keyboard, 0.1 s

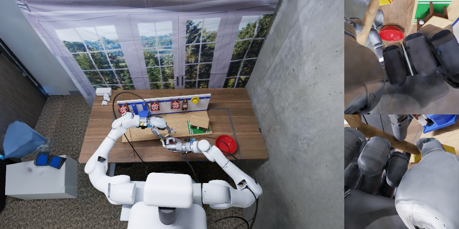R -42 1157 574, -55 7 83, 83 -2 55, 16, tips -53 -145 240, -50 -168 241, -21 -128 155, -1 -126 152, 16 -134 143. L -38 1125 564, 25 92 -29, 78 -2 63, 11, tips -67 163 213, -68 182 213, -33 154 119, -11 157 116, 4 170 108. Camera 1381, 0 83 55, 100 0 0

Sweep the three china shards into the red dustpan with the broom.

R> x16 thumb 2 -3 -1 index 1 4 -2 L> x11
